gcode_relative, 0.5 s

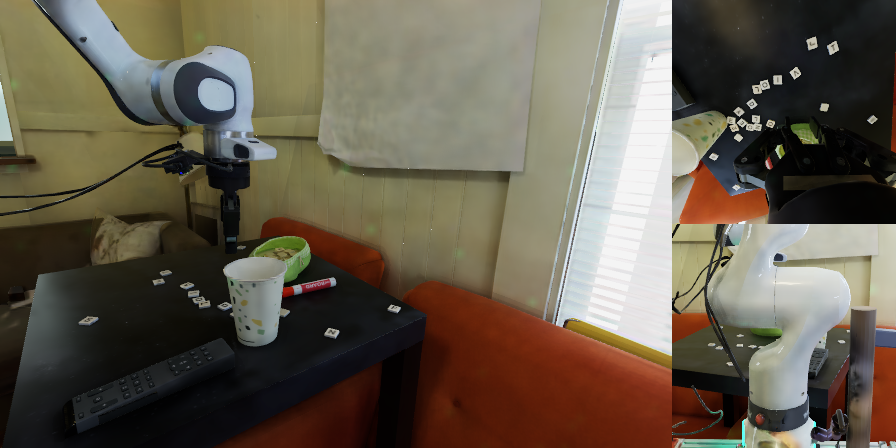R 531 93 82, -1 3 -100, 58 81 2, 39. Camera 132 -439 301, 79 56 -26, 58 -81 4

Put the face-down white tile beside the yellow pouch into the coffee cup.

G91 G1 X19.5 Y34.7 Z-26.4 A-0.2 B0.1 C-5.6 S38.7
